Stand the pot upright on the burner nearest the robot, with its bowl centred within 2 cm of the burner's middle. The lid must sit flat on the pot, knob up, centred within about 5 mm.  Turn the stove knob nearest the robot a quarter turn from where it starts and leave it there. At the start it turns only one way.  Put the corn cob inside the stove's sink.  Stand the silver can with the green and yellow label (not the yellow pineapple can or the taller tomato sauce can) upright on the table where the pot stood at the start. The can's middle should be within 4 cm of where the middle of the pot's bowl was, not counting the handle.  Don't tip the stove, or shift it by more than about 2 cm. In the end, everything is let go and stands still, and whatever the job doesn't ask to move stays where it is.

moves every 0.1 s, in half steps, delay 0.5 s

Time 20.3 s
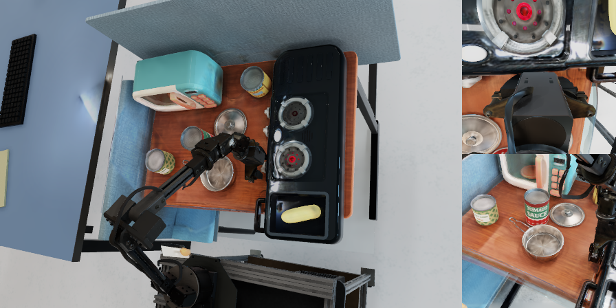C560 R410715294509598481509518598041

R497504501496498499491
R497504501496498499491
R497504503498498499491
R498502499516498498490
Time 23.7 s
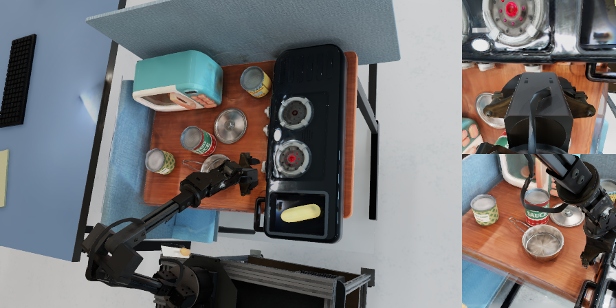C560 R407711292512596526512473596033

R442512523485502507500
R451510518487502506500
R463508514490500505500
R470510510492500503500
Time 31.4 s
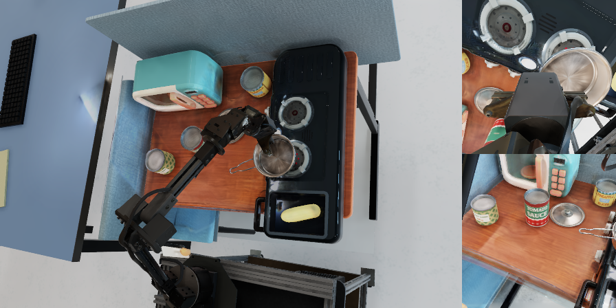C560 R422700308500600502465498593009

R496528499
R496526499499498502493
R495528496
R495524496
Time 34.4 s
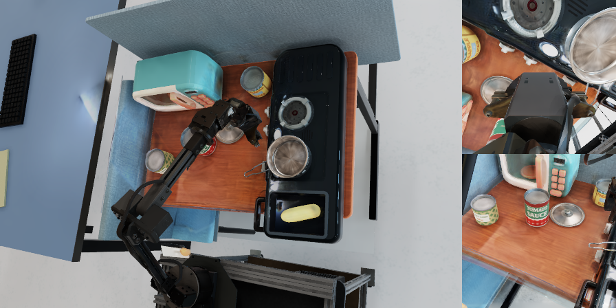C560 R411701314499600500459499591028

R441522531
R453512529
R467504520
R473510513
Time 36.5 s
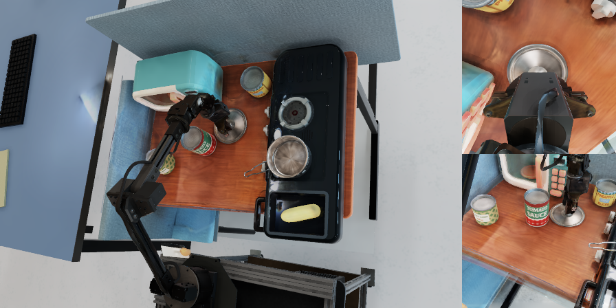C560 R386715326499600500458500591028

hold
hold
hold
R501508496
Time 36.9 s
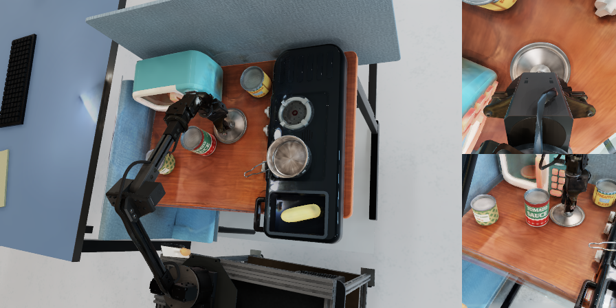C560 R385715327500600501458499591028

R500516494500498500500
R498520493
R499522491495498502500
R500522489
R499520491
R499518491497498501500
R499514491
R498510493497498501472
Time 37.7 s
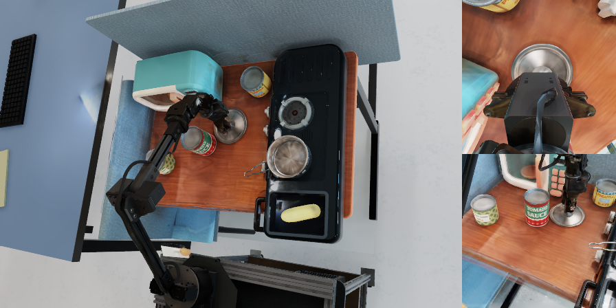C560 R385716327500600502458498591028

R500504496497498501472
R500504496497498501483
R498504495497498501484
R500504496497498501484
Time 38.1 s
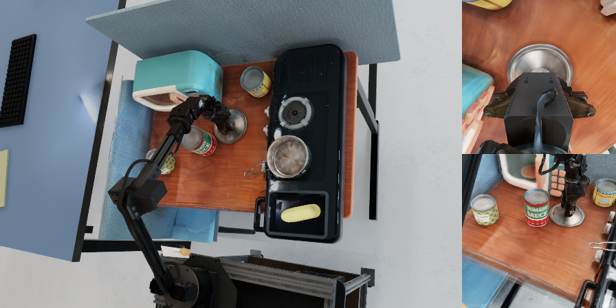C560 R385719326500600501458499591028

R499504497
R500504496
R499502497
hold
R511474504503500499490
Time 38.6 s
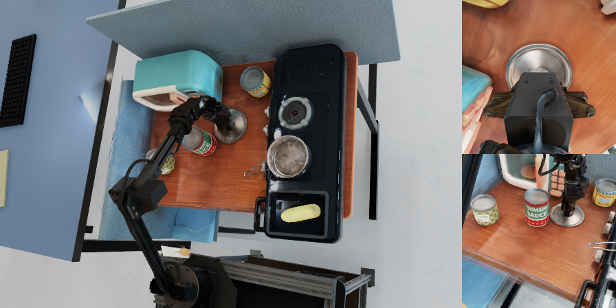C560 R385719326500600501458499591017

R524444511503502497490
R524436511
R521440512505502498490
R518454509508502497490
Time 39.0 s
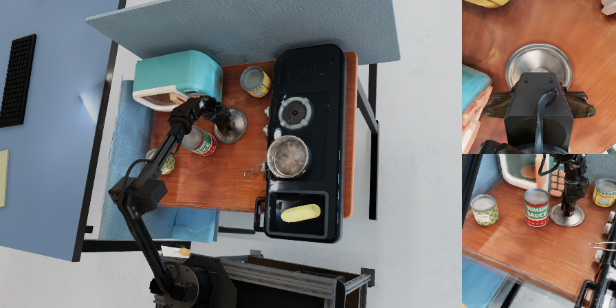C560 R385719326500600501458499591017

R515472506505502498490
R511482504
R509484504
R511484504
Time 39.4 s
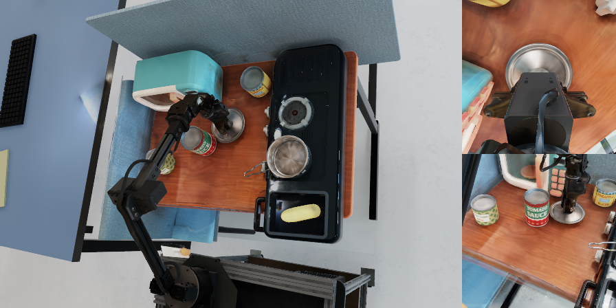C560 R385715326499600498457502590017

R511484504
R507488503
R504490501
R501496503
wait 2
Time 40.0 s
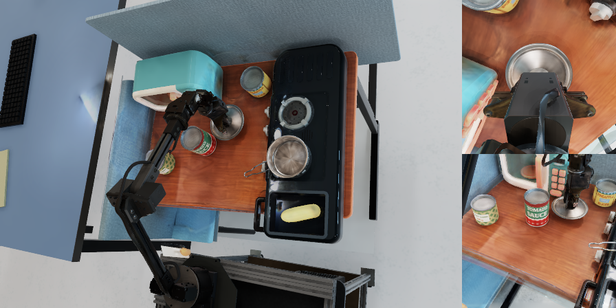C560 R386712327499600499457501590017

hold
hold
R518482481
R534466462496500500490
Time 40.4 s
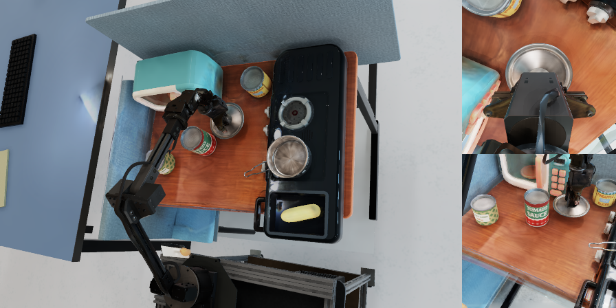C560 R387711327499600500458500591017

R551454455
R561458457
R563462458
R541476471
R541480471
R548478463
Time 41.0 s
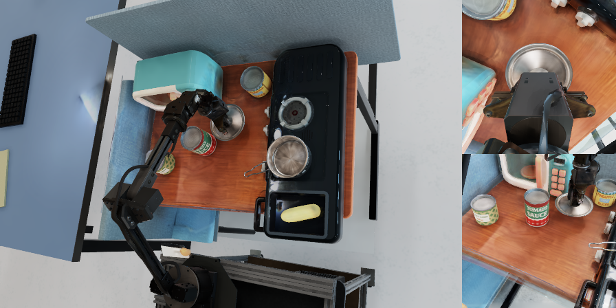C560 R390706324499600500457500590017

R559472456
R544480468
R545484466
R552484460
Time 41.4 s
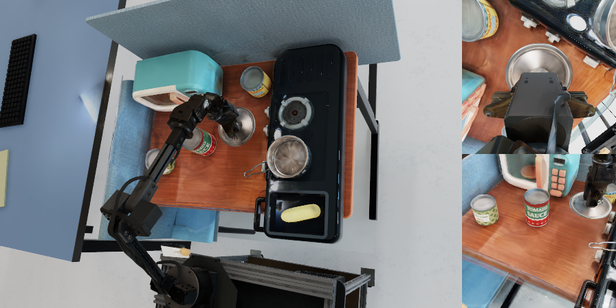C560 R400699318499600500458499591017

R561482453
R545486466
R548490469
R556492466501500498490
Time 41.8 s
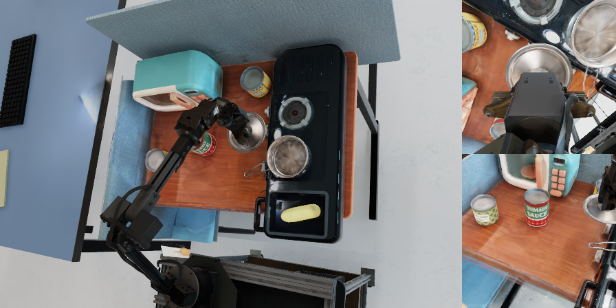C560 R408695312499600501457499590017

R565492458
R553494469
R536514477
R525534480
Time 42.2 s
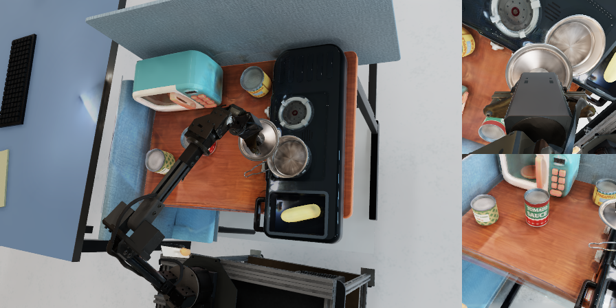C560 R417692306499600501457499590017

R518542481
R515540482495502502490
R512538485495500502490
R511530489
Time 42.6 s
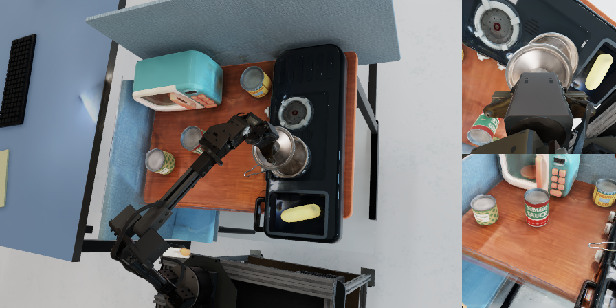C560 R427690300499600501458498591017

R505526493
R502526494
R500528496497500501490
R497530497
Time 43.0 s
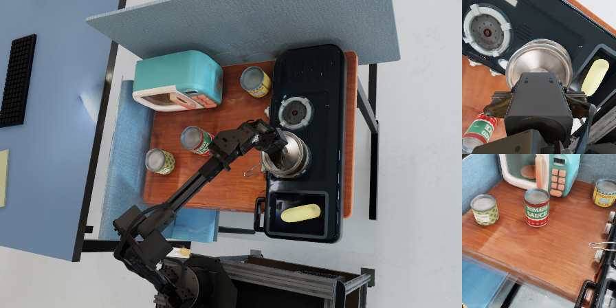C560 R430694298499600502458498591017

R499528497
R499524497
R499518497499500502514
R498512499499500502510
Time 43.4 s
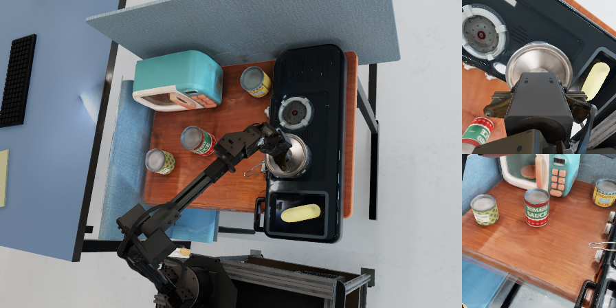C560 R431697297499600502458498591017

R497512497497500501508
R497514497
R496512499
R499510497
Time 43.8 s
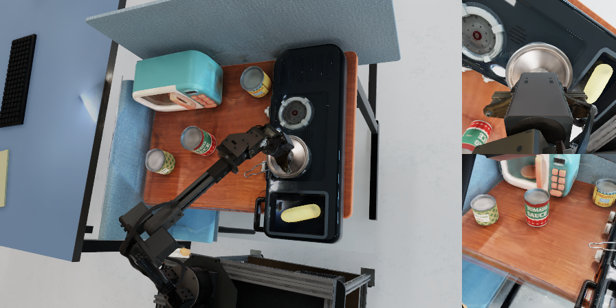C560 R431700297499600502458498591017

R499510497
R498508499
R498506499
R501506498
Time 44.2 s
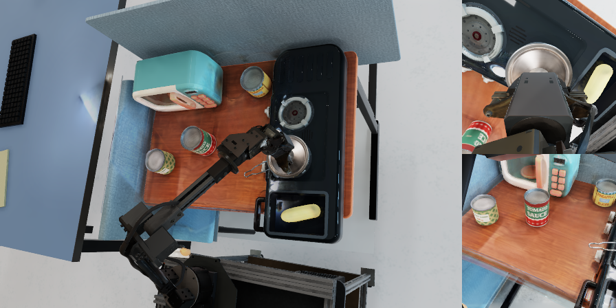C560 R431700297499600502458498591025

R498504499
R498504499
R499504497
hold
R496470505501500498500
R494438511
R465448508
R443464504504500495500
R453470506506496496500
R446472512506494496500
R435476514506498496500
R420476512508498497500
R441474514508496497500
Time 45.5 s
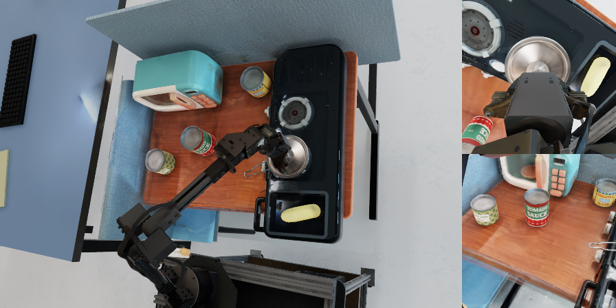C560 R428698295497600499460500592025

R439476513507496498500
R431480512507498498500
R419482510505496498500
R444480513506496496500
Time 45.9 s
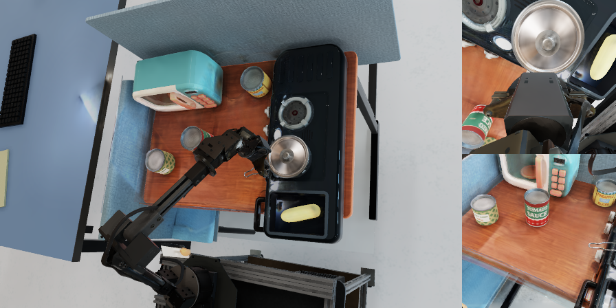C560 R417697295497600498460501592025

R442480512507496498500
R432484510507498498500
R417484509507496498500
R440482511507494498500
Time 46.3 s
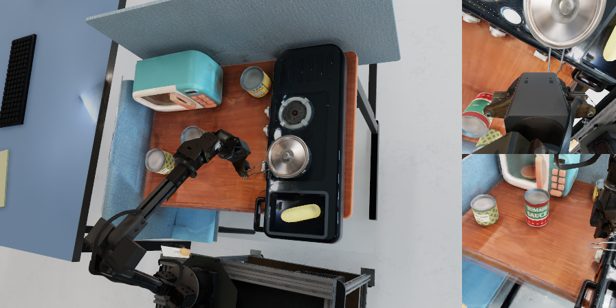C560 R405697295498600498460501592025

R439484509507494498500
R430486510506498500500
R415488508506496500500
R438484511509494499500
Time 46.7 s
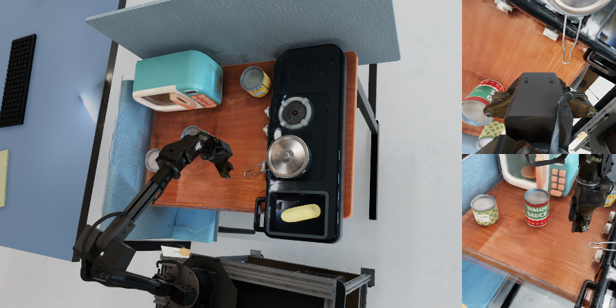C560 R394698295498600498461502592025

R439486509506494500500
R429486507506498500500
R414490508506496500500
R436488506506494502500
